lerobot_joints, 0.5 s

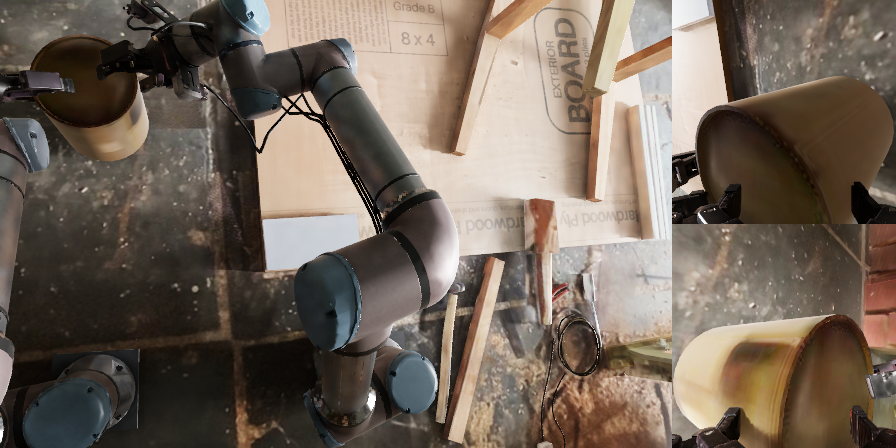R joints 109 -55 77 -121 -44 14, 589 242 229, -13 72 -69, -11 68 73, 88. L joints 98 -79 112 -139 -129 -1, 560 349 231, 31 -59 -75, 3 79 -61, 88. Camera 189 101 1136, 14 -28 -95, -4 -96 28
{"right_j1.pos": 109.2, "right_j2.pos": -55.0, "right_j3.pos": 77.1, "right_j4.pos": -121.1, "right_j5.pos": -43.7, "right_j6.pos": 14.0, "right_grip.pos": 100, "left_j1.pos": 98.4, "left_j2.pos": -79.2, "left_j3.pos": 112.4, "left_j4.pos": -138.9, "left_j5.pos": -128.9, "left_j6.pos": -1.4, "left_grip.pos": 100}

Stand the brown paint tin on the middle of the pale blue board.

{"right_j1.pos": 107.9, "right_j2.pos": -58.9, "right_j3.pos": 82.5, "right_j4.pos": -121.4, "right_j5.pos": -43.1, "right_j6.pos": 11.5, "right_grip.pos": 100, "left_j1.pos": 95.3, "left_j2.pos": -81.8, "left_j3.pos": 115.9, "left_j4.pos": -142.1, "left_j5.pos": -128.7, "left_j6.pos": -4.7, "left_grip.pos": 100}
